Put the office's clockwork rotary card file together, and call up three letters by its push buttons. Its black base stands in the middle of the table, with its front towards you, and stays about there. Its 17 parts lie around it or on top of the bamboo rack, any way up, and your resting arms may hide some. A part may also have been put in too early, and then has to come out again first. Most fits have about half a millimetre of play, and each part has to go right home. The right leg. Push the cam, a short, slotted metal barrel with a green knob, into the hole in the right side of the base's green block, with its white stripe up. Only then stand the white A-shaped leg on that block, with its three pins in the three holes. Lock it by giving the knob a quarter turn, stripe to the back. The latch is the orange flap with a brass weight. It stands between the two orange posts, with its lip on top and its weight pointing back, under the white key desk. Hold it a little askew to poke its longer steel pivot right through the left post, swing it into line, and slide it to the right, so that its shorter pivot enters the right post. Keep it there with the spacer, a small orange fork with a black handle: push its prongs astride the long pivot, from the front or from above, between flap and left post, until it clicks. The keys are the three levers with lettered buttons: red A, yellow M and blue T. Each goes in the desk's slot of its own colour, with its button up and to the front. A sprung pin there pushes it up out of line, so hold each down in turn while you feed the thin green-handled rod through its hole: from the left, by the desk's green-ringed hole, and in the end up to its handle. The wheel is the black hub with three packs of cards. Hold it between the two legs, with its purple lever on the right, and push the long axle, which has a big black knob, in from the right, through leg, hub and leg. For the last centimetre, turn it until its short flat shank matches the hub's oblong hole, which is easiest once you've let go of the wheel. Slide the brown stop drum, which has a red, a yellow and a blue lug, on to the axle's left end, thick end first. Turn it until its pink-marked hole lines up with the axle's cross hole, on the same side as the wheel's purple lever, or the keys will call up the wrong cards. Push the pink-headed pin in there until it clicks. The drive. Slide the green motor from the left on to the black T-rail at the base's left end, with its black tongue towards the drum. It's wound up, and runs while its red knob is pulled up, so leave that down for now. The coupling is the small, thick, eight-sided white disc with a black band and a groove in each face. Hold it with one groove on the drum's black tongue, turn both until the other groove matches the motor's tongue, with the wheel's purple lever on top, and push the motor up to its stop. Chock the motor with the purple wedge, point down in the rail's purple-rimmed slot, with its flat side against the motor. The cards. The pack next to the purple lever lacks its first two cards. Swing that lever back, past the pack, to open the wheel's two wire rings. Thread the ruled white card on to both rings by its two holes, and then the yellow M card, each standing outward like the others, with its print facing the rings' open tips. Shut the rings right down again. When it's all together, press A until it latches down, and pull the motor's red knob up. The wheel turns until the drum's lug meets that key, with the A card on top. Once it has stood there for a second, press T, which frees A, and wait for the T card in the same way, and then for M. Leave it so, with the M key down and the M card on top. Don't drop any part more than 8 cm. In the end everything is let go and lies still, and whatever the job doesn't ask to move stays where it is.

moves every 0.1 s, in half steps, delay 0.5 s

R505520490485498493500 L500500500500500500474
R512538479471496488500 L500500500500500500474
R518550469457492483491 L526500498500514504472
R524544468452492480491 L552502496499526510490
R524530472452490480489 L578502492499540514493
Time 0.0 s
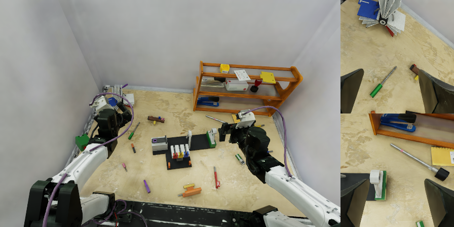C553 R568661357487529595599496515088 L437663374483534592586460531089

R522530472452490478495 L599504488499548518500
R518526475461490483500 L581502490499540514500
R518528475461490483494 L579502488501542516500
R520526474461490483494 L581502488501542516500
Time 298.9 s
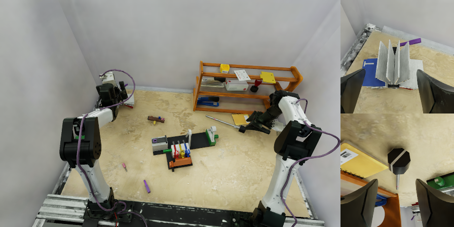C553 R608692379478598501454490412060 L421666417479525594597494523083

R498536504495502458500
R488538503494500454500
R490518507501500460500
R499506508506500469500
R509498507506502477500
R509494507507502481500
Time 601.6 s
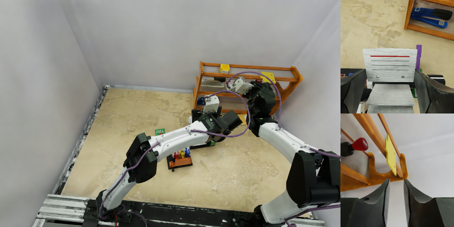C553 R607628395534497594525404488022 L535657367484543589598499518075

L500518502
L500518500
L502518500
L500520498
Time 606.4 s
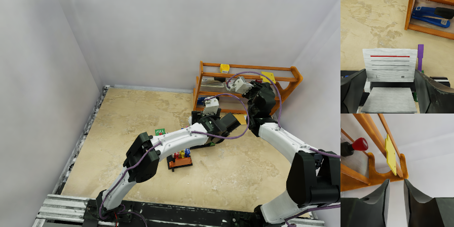C553 R607628395534497594525404488022 L535661368483541590598501518075

hold
L500500500
hold
L500500500
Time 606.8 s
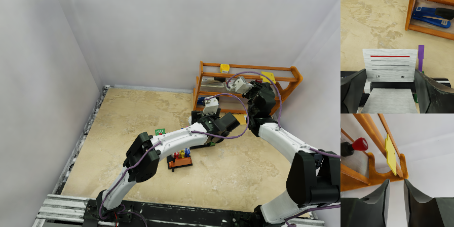C553 R607628395534497594525404488022 L535661368483541590598501518075

hold
L500498502
hold
L500498502
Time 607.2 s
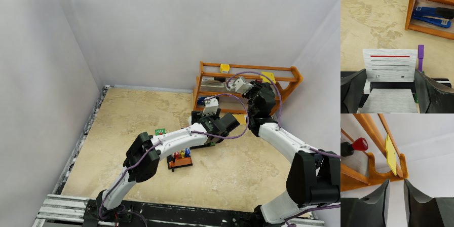C553 R607628395534497594525404488022 L535662369483541590598501518075

L500500504
L500502504
L498504506
L498502504
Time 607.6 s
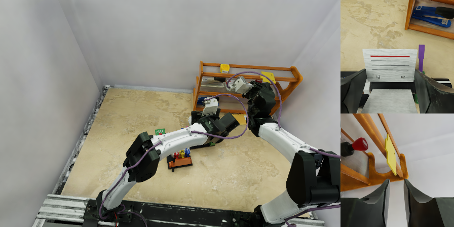C553 R607628395534497594525404488022 L535662369484542589598501517075

hold
hold
hold
hold
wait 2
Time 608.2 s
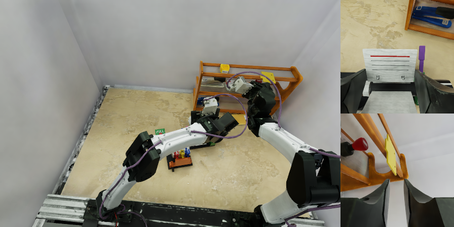C553 R607628395534497594525404488022 L535663370484541590598501518075

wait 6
L500504500492500499490
L498510502486500499490
L498510502486500499490
L498514506488500499490
L499522510488498499490
L497524514490496499490
L497526516490494499490
L497524512494494498490
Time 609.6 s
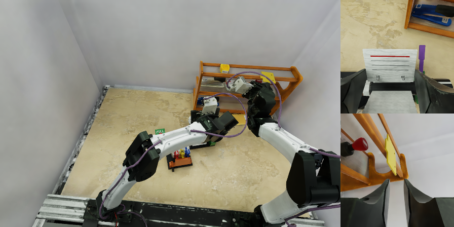C553 R607628395534497594525404488022 L535662370486545588599501516075

L499520508496496500490
L498514506
L498512504
L498512504
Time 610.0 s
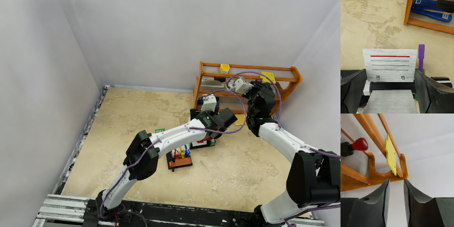C553 R607628395534497594525404488022 L535663370487549586599500515075

L498512506
L500512504
L500512504
L500506502
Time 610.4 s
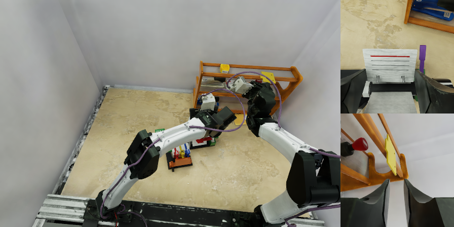C553 R607628395534497594525404488022 L535664371486551585599500516075

hold
L500496498
hold
hold
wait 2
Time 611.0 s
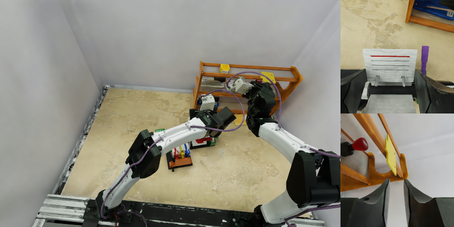C553 R607628395534497594525404488022 L534666372485552584599501517075

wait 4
L500498500
L500500500
L500500500500500500514
L498500500500500500514
L498500500500500500513
hold
hold
hold
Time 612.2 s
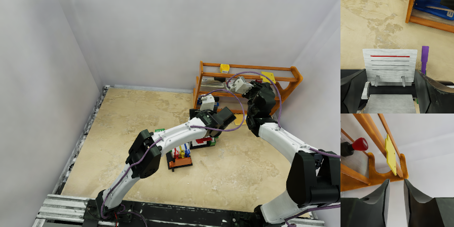C553 R607628395534497594525404488022 L534666372485552584598501517075

hold
L499492482500498500500
L497484466498498502500
L495480456
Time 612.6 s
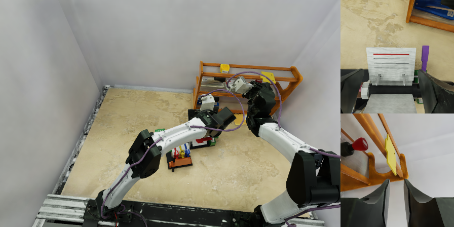C553 R607628395534497594525404488022 L534667372485552584598501517088

L499476460
L510460453
L518442448506500494500
L515442461507500491500
L510460471506500494500
L499478486
L494476496
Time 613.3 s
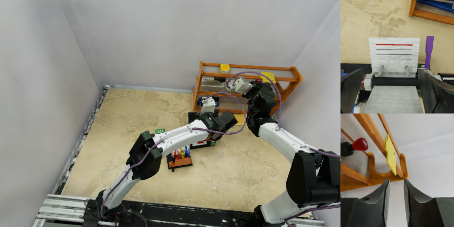C553 R607628395534497594525404488022 L534668367483553583598504518088

L494476498
L496476498504498496500
L496476500504498496500
L498476500504498496500
